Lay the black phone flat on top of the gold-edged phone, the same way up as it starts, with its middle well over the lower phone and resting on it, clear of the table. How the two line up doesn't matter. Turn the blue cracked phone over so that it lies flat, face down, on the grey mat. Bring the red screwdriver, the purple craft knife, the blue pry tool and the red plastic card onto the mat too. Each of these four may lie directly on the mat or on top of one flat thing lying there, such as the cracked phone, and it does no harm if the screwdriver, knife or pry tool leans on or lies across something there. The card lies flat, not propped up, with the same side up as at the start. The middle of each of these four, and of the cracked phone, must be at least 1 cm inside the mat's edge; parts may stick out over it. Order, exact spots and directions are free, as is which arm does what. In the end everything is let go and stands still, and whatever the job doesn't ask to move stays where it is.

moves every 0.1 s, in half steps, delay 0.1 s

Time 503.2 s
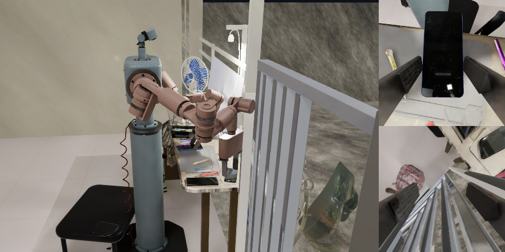C520 R548685594501600501564499577082e515611532 L506707718452587489477500597071e497650775

hold
L493502489494500501490e495506503
L480506457475500505490e483522510
L465504418450500509490e465544517
L457492391430498508490e446560525
L461474375417492505490e429572533
L479450378409482501490e414576535
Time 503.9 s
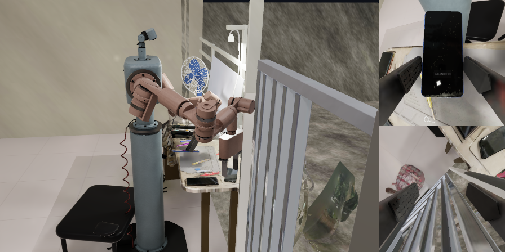C520 R548685594501600501564499577082e515611532 L499705698449574456477538590071e489658778

L504428398410472496490e402574537
L532416430417462490490e394568536
L553418465427456486490e392558534
L565426495442452484490e399546530
L564440519456456486490e412534526
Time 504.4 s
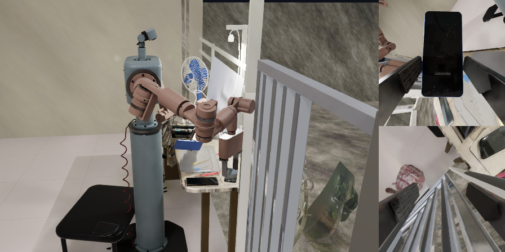C520 R548685594501600501564499577082e515611532 L506685678476523406469590530071e466674786

L553458528469464490490e433522519
L533478523482478496490e458512512
L511494510494492499490e483504504
hold
hold
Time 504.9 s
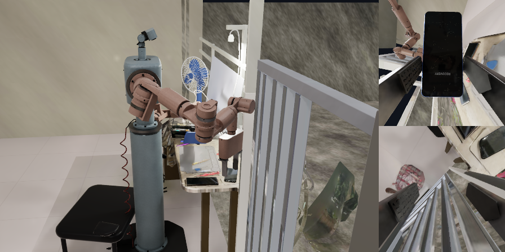C520 R548685594501600501564499577082e515612532 L516678683497505400472596505071e453679790

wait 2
R492506513506504503500e498506500
R469520546519512511500e492520497
R438532586533524523500e481540493
R413534619546538535500e471556492
R402522642554552546500e457566488
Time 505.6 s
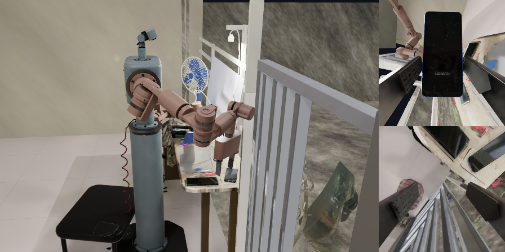C520 R540689607491598519574494567082e512617531 L516678683498505400472596505071e453679790

R405500644557562554500e448570485
R422476637554568560500e440568484
R448460616549570565500e438560483
R473456589544566565500e438550483
R495460562534558559500e443538486
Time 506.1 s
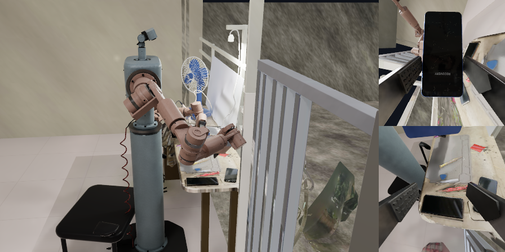C520 R522683641476566572597520514082e499632528 L516677683498505400472596505071e453679790

R505470537524544546500e457528490
R508484517512526528500e473516494
R503496505505510511500e488506496
R500498502
hold
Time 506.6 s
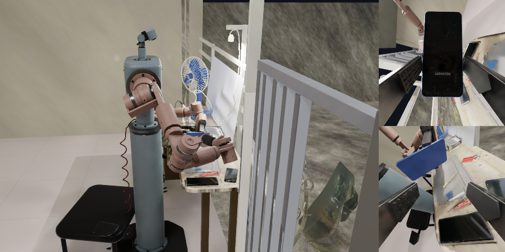C520 R523678648482548586589546493082e491638526 L516678683498505400472596505071e453679790

hold
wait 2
R493500507503504508500e495508503
R476498527510512530500e482530512
R457496549518522557500e463558521
R445492563525530580500e439578532
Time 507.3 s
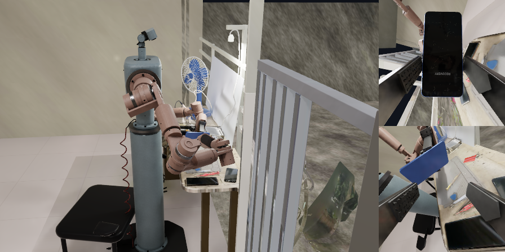C520 R520677652481541589580559490082e487642527 L516678683498505400472596505071e453679790

R443490565529534597500e418586537
R452490556530536607500e399582541
R466496542528536605500e389572541
R478502525525532594500e390554537
R488508512520526575500e407536529
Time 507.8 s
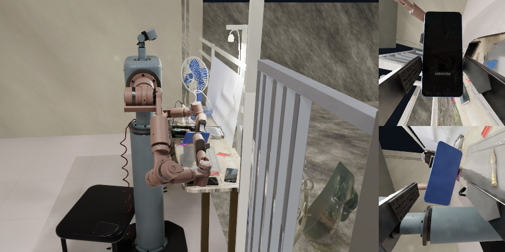C520 R510675665492503600501600497082e467660535 L516677683498505400472596505071e453679790

R493508505512516546500e441520520
R496504501505506519500e475508509
hold
hold
hold
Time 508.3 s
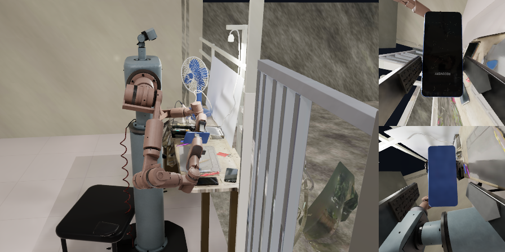C520 R508676666502495600472596505082e455665539 L516677683498505400472596505071e453679790

hold
R500500512
R501500524500500498500
R502498529
R501498522500500498500
R501498524
R500498528
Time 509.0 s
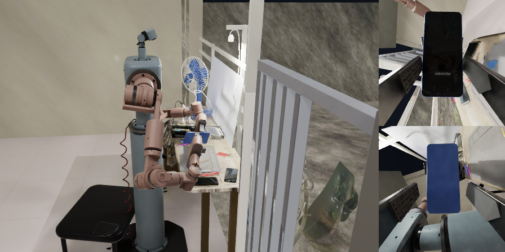C520 R509676671502495600473596506082e456667542 L516678683498505400472596505071e453679790

R502498531
R500498526
R501498518
R500498514
R501498508
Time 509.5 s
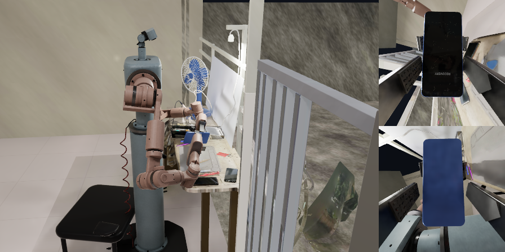C520 R509676677502495600473596506082e458669546 L516678683498505400472596505071e453679790

R499500506
R500500502500500500473
R500500500500500500473
R500500500500500498485
R500500500500500500485
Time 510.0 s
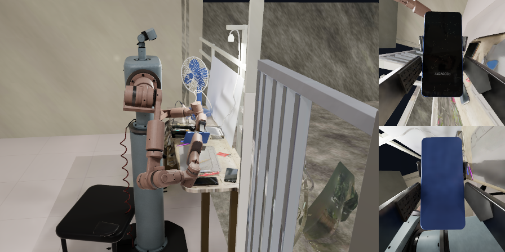C520 R509676678502495600473596506071e458669547 L516677683498505400472596505071e453679790

R500500500500500500485
L500500500500500500514
L500500500500500500512
L500500500500500500508
hold
hold
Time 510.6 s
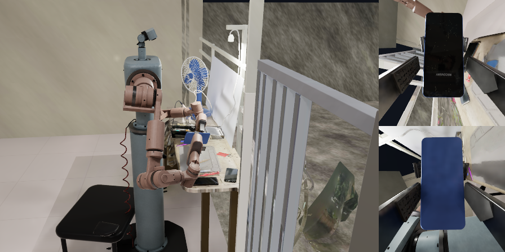C520 R509676678502495600473596505071e458669547 L516677683498505400472596505081e453679791

hold
L500500512
L499498522
L501500524
L501500522
L500500514
R501470490 L500472530500500500460
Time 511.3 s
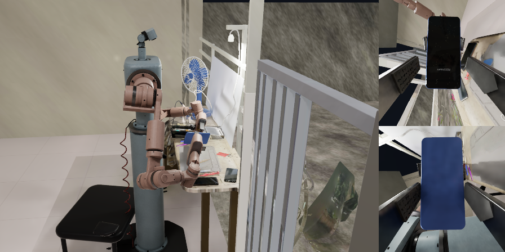C520 R509676678502495600473596505071e458669547 L516677687498505400472596505081e452679793

R499440480 L501442549500500500460
R500460484 L503462535500500498467
R501490494 L502490512500500498483
L500500502500500500494
hold
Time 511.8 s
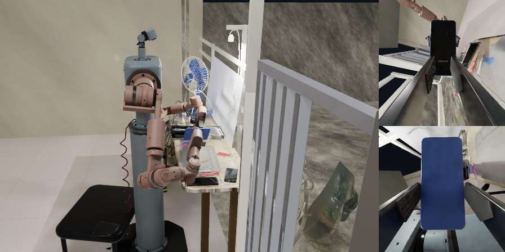C520 R509669676502495600473596505071e459666542 L516669694498504400472596505025e453678798

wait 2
L496506499502502500500e502500500
L486516502508506501500e506498499
L471528506516512504500e510498497
L458542512525518506500e517496494
L453556522533522509500e525494491
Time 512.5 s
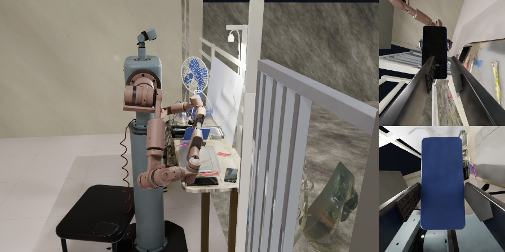C520 R509669676502495600473596505071e459666542 L511675695491513401470594515025e454678798

L451568536539524509500e529492492
L452574554545522510500e530490490
L456578573553520513500e532490490
L464578588558516516500e534488489
L474572603563512515500e536486489
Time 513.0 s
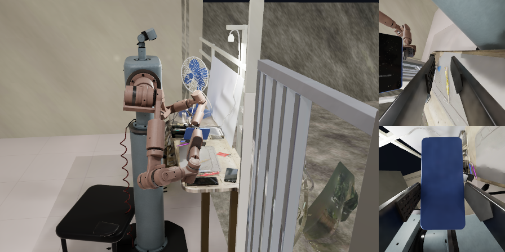C520 R509669676502495600473596505071e459666542 L498694709469549418465574557025e460675796

L482560617563506515500e534486489
L489544624561500512500e532486490
L493530622559496512500e530486490
L496516615555494512500e528486490
L498504603549492509500e525488491
